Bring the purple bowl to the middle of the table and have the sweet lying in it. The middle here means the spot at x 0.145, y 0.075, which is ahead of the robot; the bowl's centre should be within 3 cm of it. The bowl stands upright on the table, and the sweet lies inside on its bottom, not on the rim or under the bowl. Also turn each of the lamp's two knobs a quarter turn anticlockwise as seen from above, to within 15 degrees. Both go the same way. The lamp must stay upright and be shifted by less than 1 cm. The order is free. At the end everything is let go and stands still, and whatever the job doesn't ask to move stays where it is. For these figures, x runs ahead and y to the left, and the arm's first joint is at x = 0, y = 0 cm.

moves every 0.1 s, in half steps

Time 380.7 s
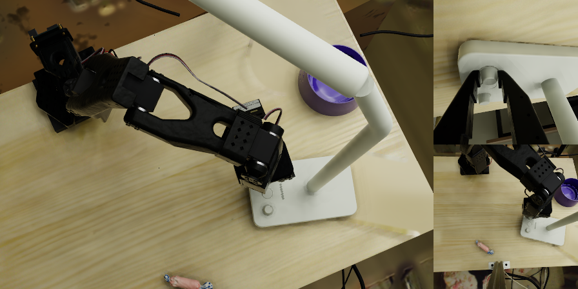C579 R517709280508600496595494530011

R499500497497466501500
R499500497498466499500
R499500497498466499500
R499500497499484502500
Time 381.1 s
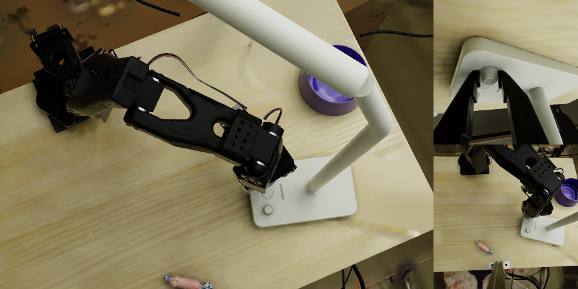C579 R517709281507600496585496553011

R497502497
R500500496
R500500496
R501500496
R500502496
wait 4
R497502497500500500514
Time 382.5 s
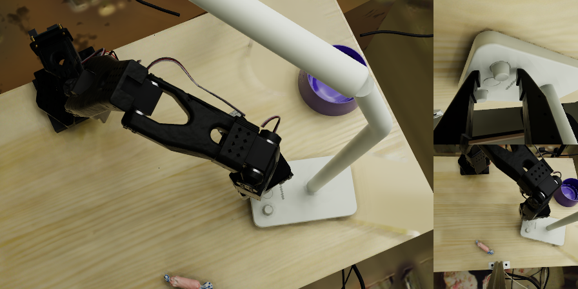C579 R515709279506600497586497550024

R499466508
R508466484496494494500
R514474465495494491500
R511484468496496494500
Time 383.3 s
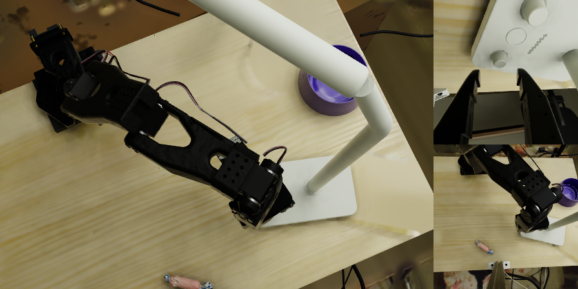C579 R516705269509599494586496551025

R508500497
R507502503
R506506507
R506508507
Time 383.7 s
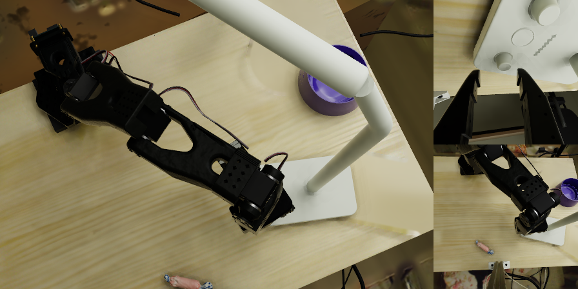C579 R516707268507600495586496551025

R508508507
R509506506
R509500506
R506498507
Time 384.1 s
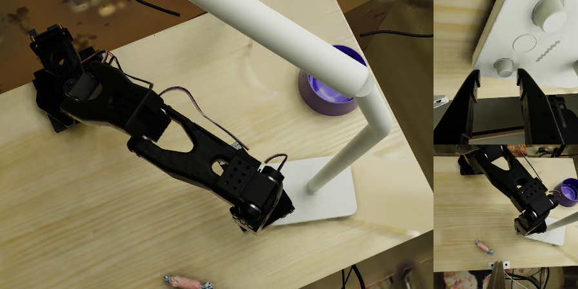C579 R516708268508600494586496551025

R506498507
R506498507
R508496507
R506498507
R506498507
R505498504
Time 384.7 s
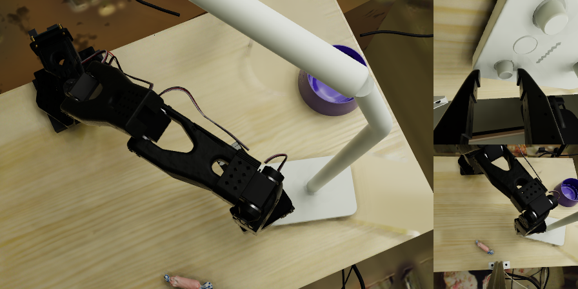C579 R516708268508600494585496552025

R503498503
R503498503
hold
hold
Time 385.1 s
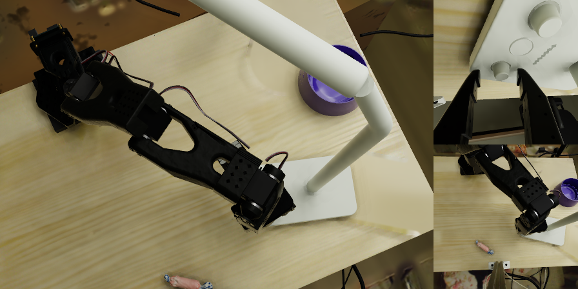C579 R517708269508600494585496553025

hold
hold
R502502505502500501500
R504504512
R502502511
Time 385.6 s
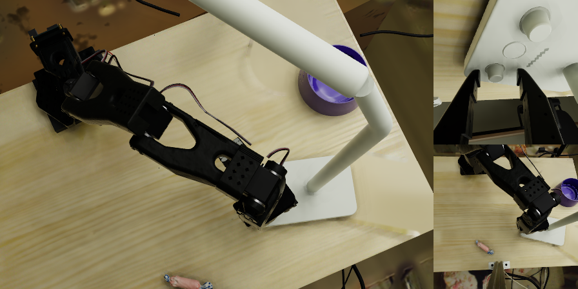C579 R517709270508600495584496554025

R502502505500502500495
R506502502500504500495
R505502504500502500492
R502500501500502500492
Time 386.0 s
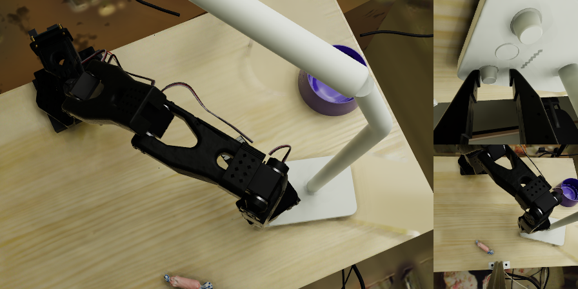C579 R518709270509599494584496554018

R499502502500502500492
R499502502500502500493
R497502501502502501495
R499502502501502503495
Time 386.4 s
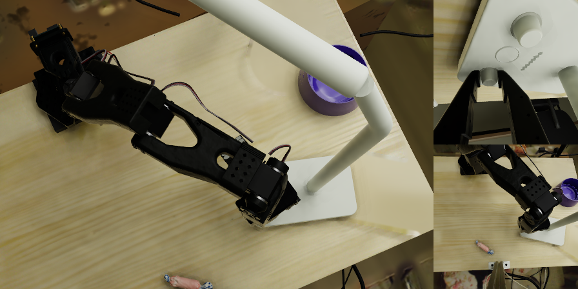C579 R518709271509599494584496554011

R497502501501502503495
R501500498500502500495
R500500500500494500506
R499500502499486502500
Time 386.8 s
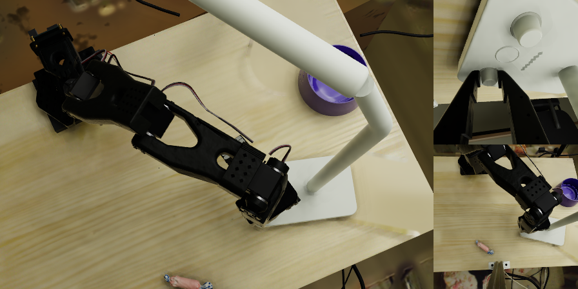C579 R518709271508599494583496555011

R499500502499472502500
R499500502497464501500
R499500502497462501500
R499500502497460501500
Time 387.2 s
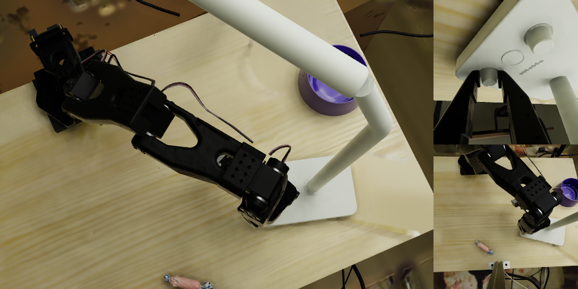C579 R518709271508600495568498573011

R497500501497460503500
R499500502497462501500
R499500504497462501500
R497500501497462501500
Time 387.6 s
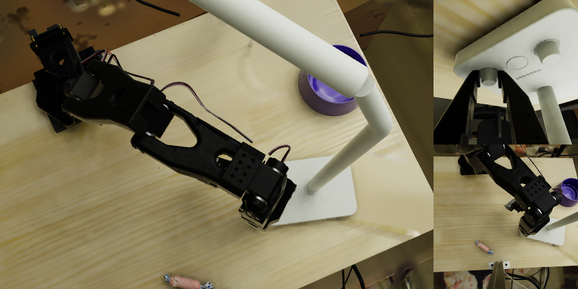C579 R517709271508600495547501588011

R499500502497462503500
R499500502497460503500
R497500501497460503500
R499500502497462503500
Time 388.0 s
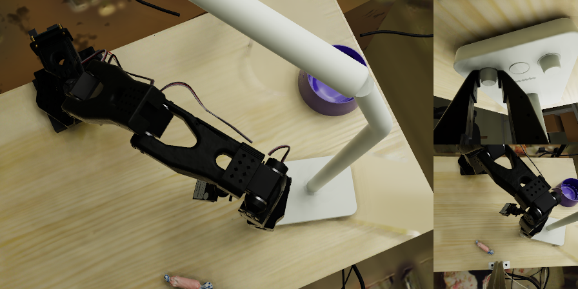C579 R517709271508600495522503598011

R497500501497462503500
R499500502497460501500
R497500501497460503500
R499498502497460501500
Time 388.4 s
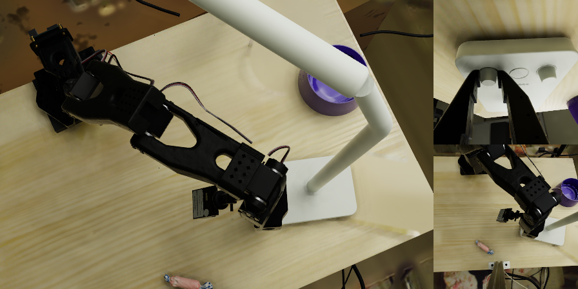C579 R516709271508600495495506600011

R500498500497462501500
R501500503497460501500
R499500502497460501500
R499500502497460501500
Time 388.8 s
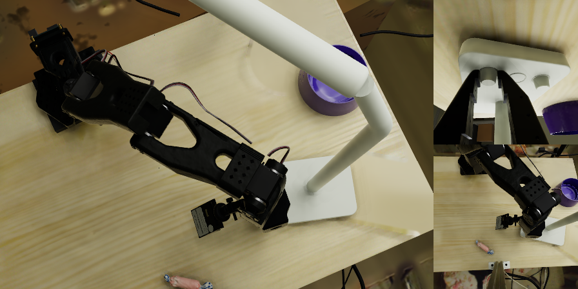C579 R516709271508600495472507596011

R500500500497460501500
R501500503497460501500
R501498503499476502500
R501498503500492500500
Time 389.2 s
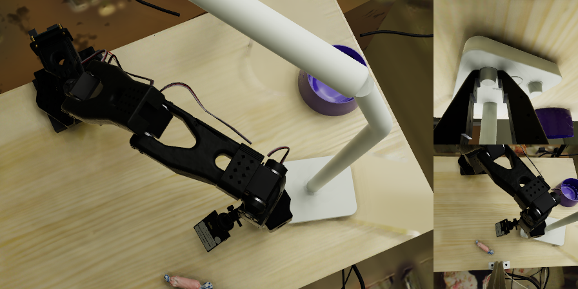C579 R515709271508600495452509587011

hold
hold
hold
R503500503
hold
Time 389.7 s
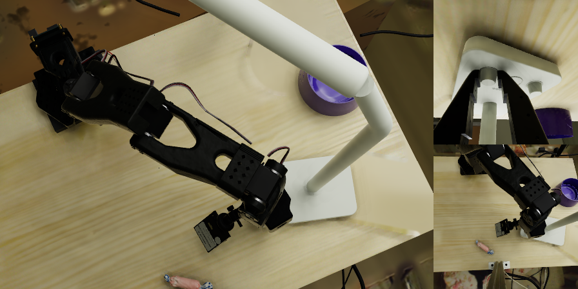C579 R515709271508600495451509587011

hold
hold
hold
hold
R503500499500498500514
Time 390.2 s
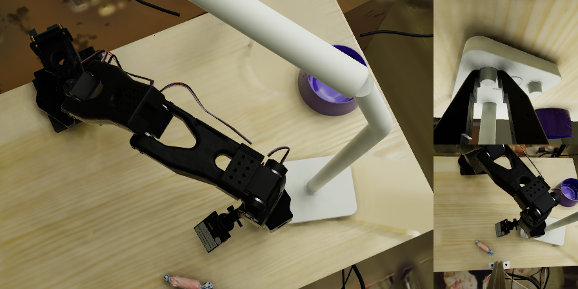C579 R516709271508599495450509586012

R503498497500498500511
R502496494500500500511
R495494491501504503505
R495482491500504500500
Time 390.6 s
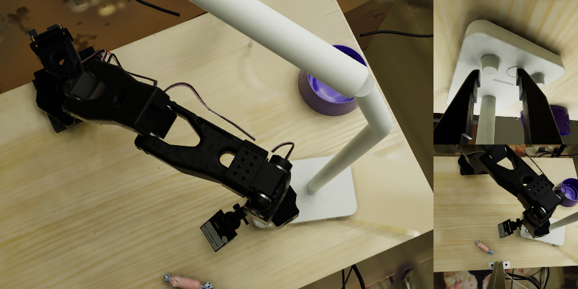C579 R517708271509599494448510585025

R494472493499504497500
R496472520497506490500
R503472546495510481500
R500484545499510487500
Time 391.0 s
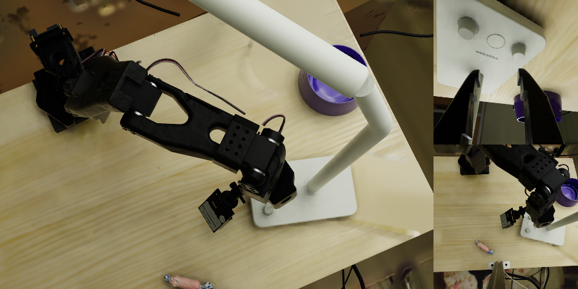C579 R517703278516598492449514585025

R500486545499508487500
R505484553501510481500
R504484555503508482500
R520486547504508480500
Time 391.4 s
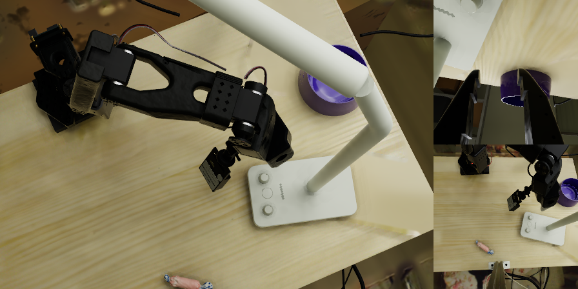C579 R519700289528596492454520587025

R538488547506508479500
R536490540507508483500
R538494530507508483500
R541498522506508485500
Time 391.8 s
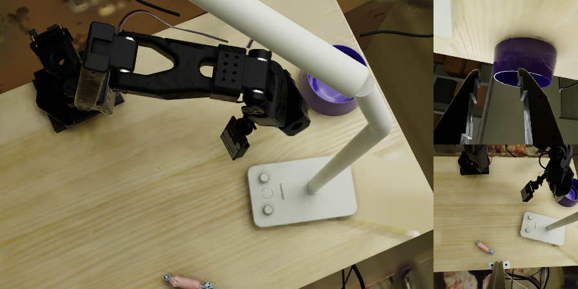C579 R527698298539592495459522588025

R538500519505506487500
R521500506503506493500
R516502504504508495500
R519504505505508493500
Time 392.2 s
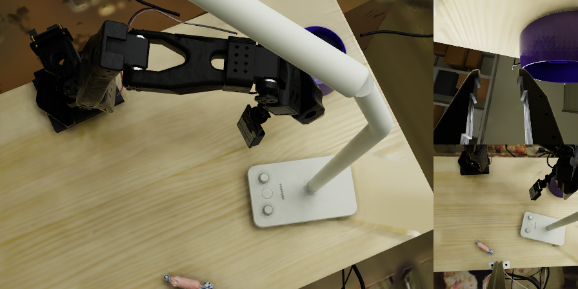C579 R532698302545589497461522589025

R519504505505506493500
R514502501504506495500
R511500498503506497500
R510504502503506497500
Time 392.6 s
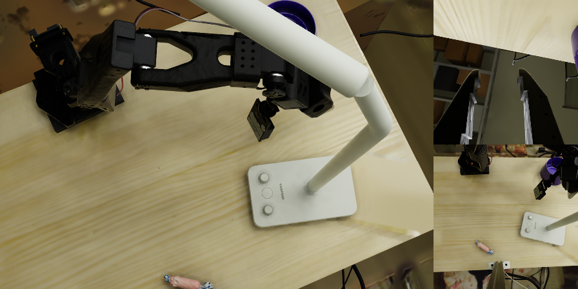C579 R534698304547588498462523590025

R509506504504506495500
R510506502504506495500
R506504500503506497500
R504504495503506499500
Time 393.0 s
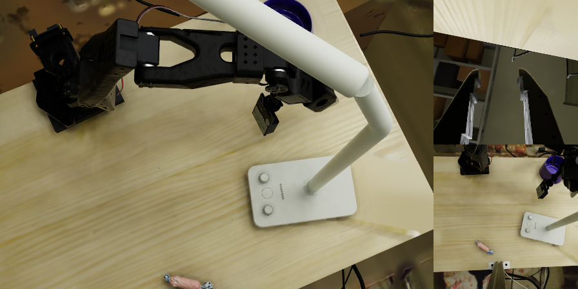C579 R536698306550587499463522590025

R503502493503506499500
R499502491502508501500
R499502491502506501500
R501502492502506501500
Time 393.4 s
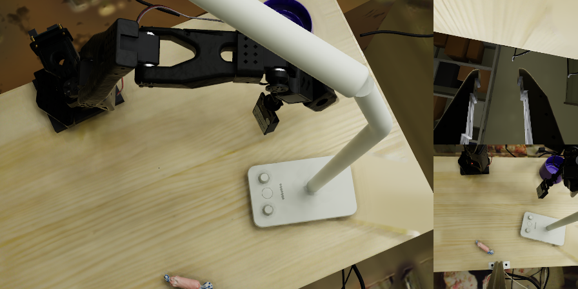C579 R536698306550586499463522590025

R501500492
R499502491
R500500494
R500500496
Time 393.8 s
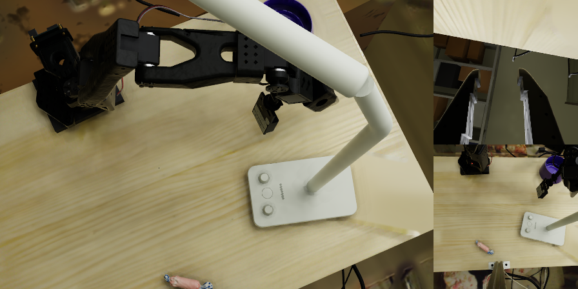C579 R536699306550587499464521591025

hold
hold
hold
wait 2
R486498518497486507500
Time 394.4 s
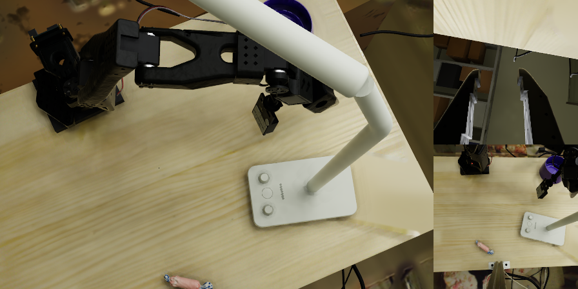C579 R536699306550587499464521591025

R471492536492474514500
R466490549492464516500
R468486550492464514500
R479492532494476510500
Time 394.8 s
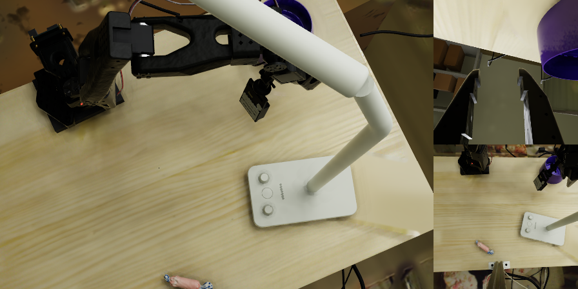C579 R530698313540592503447520582025

R485492528496480505500
R483496528495478507500
R483496528495478507500
R487496523496482505500
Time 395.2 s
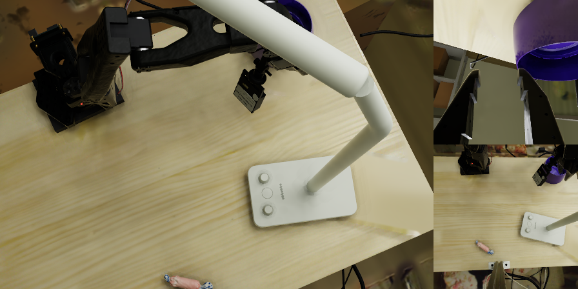C579 R527698317535594505438519576025

R488496519497486503500
R492498516497488501500
R492500516497486503500
R489502517497486503500
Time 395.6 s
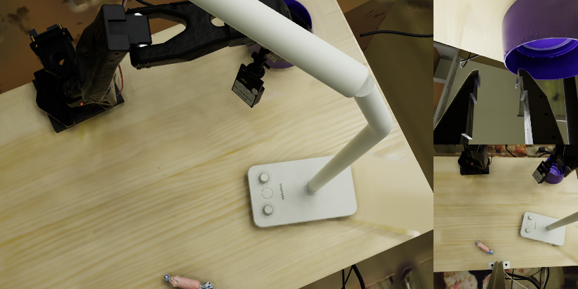C579 R526697319532594506433519572025

R489504517496486505500
R492502514497488503500
R494500509499492502500
R498500506
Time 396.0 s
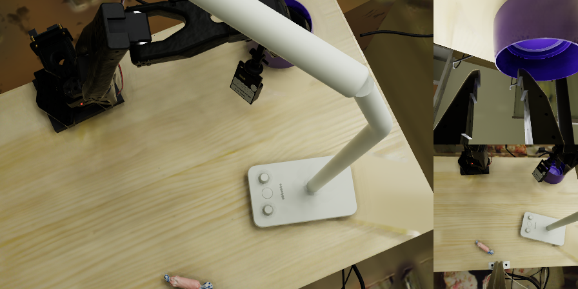C579 R525698321531595506430518569025

R498500506
R498498506498494499500
R496498505
R499500504
hold
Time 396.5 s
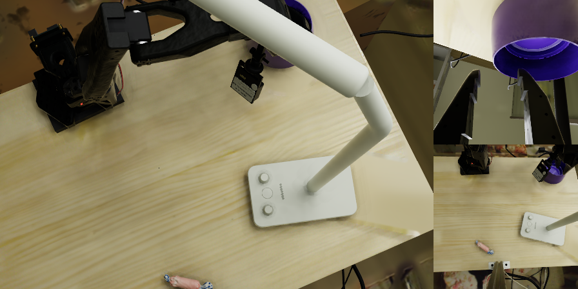C579 R525698321531595506429518568025

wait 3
R513516510500498500500
R525530518500496500500
R518524514
R507522509
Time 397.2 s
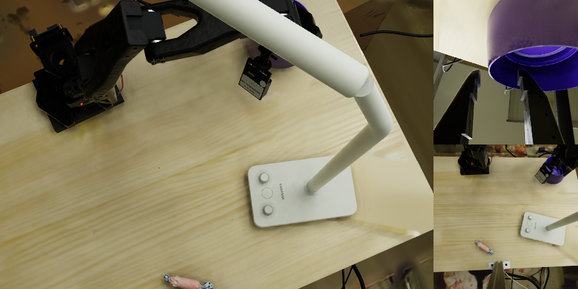C579 R527702324530595507427518566025

R503528508
R502524505
R496518505501502503487
R496512509502500501487
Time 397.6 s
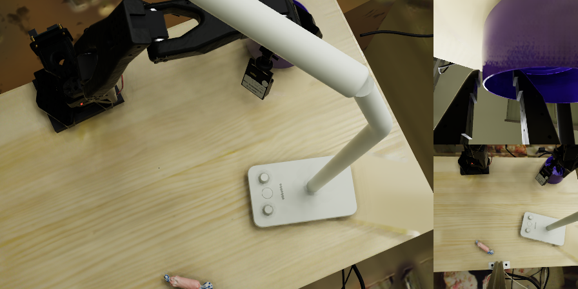C579 R527705325530595508426518564018

R495510507502500501479
R497504503502504501486
R497502501502504501495
R499500502
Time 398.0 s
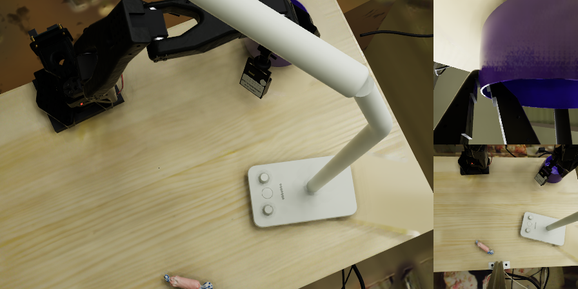C579 R527706325529595508425518564003

R500486500
R500470500
R502476501
R504488501
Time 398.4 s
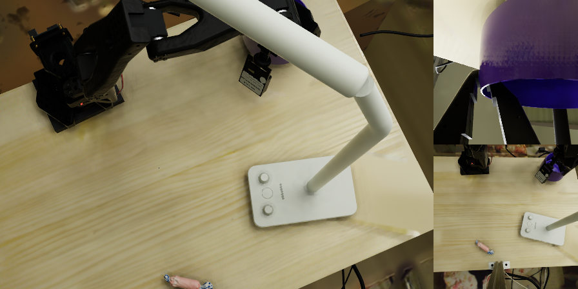C579 R527704325528596508425517564003

R502494501
R502494501
R502496501
R502496501
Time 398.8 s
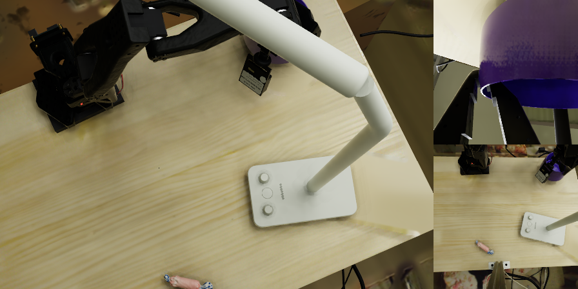C579 R527703326529595508426517565003

hold
hold
hold
hold
R489496472500510500498
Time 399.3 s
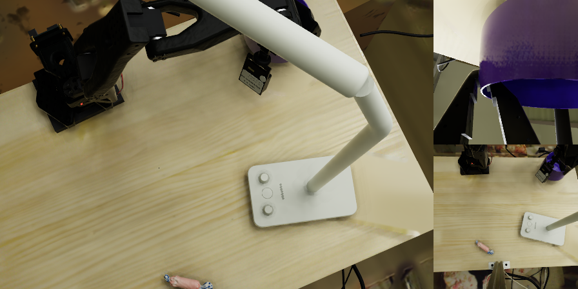C579 R526703325529595508426517565003

R479490443500520500498
R479492438500522500498
R477496437501524498498
R472500433501526498498
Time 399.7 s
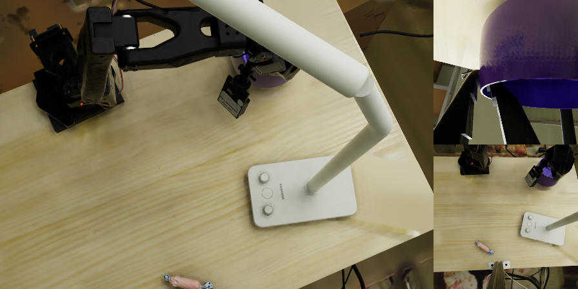C579 R521701314530595503437517575003

R474500434500528500498
R468500438500528500498
R463500436500530500498
R467502446500526500498
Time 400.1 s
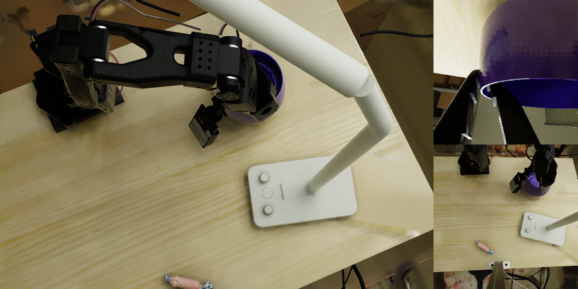C579 R514701302529596497452517586003

R467504448500528500498
R457504445500532500498
R464504456500526500498
R463502458499526497498
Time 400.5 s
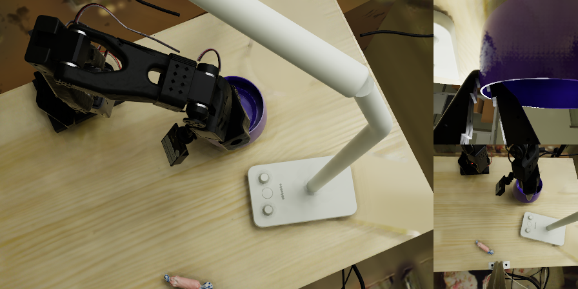C579 R507702293528596492468517593003

R455502450499534497498
R467504463500526500498
R468504466500526500498
R457504457500534500498
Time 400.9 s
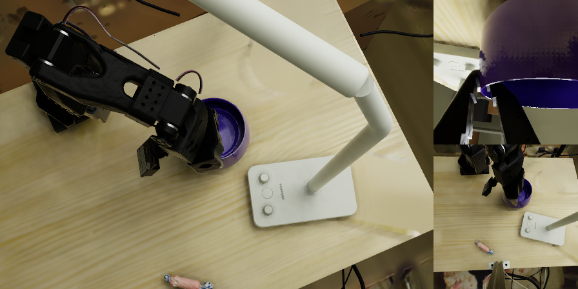C579 R499702285526595486487517598003

R448506452500540500498
R454506458500536500498
R470504473500524500498
R476504478498520499498
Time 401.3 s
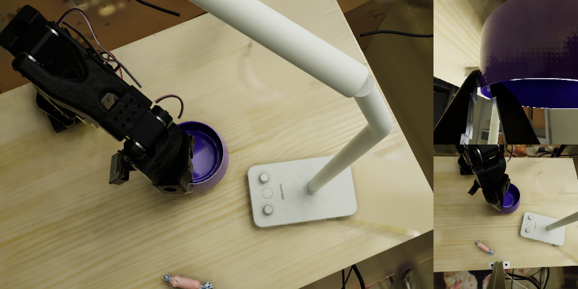C579 R492703279523596481508517598003

R477506476498520499498
R476506478500520500498
R481504482500516500498
R489504489500510500498
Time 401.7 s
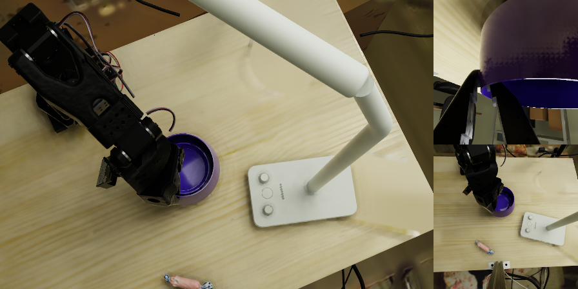C579 R488704275521595479519518597003

R494508493
R497514497
R496516499
R494512498
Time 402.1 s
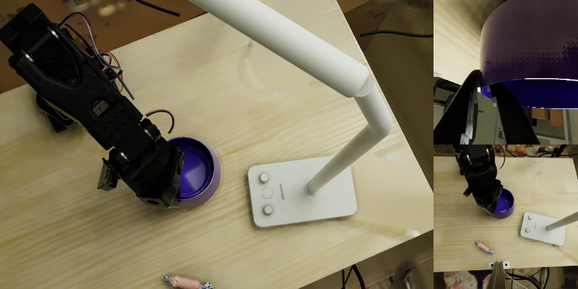C579 R488705274522595477520519596003

R496510500
R496510499
R495508496501502503519
R494504493501502503519
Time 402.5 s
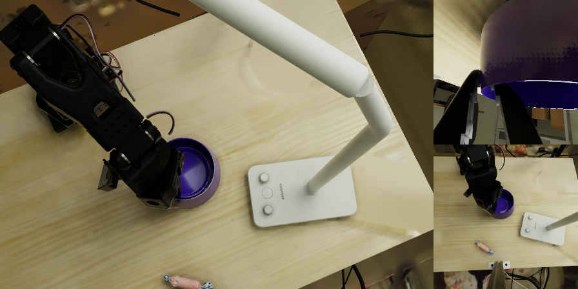C579 R488706274522595477520519596012

R493504495501502503515
R495504496
R497502497
R496502499
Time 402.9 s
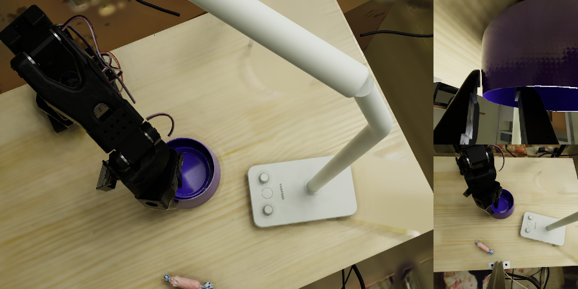C579 R488707274521595478521518596020

R496504499
R496502499
hold
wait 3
R497492497500500500506
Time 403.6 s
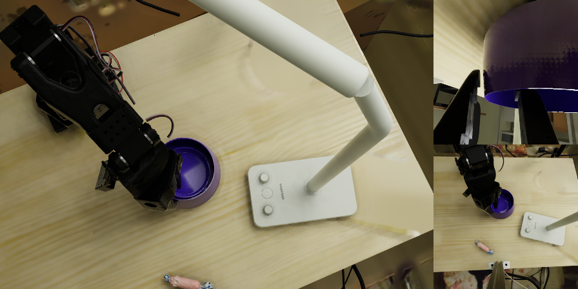C579 R487707274521595477522518596021

R494482493497500501506
R493464497497498501506
R490452503
R505464472499502502500
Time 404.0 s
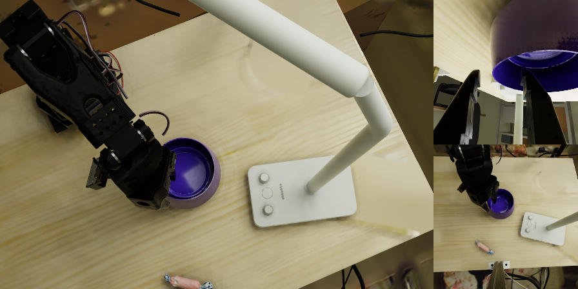C579 R486700273519595477521519596027

R516480442503502508500
R512494458507502509500
R513502456506500507500
R516506442509500510500
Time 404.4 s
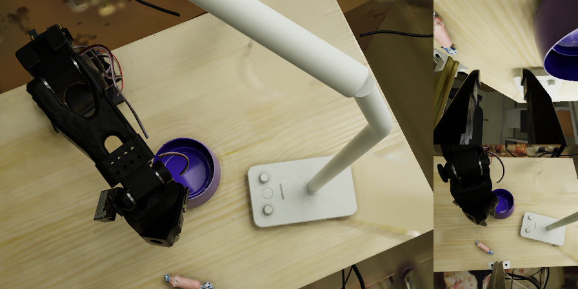C579 R489699262514597480521516596027

R513504449508502507500
R508508458506502507500
R503512460508500507500
R502512462506500507500
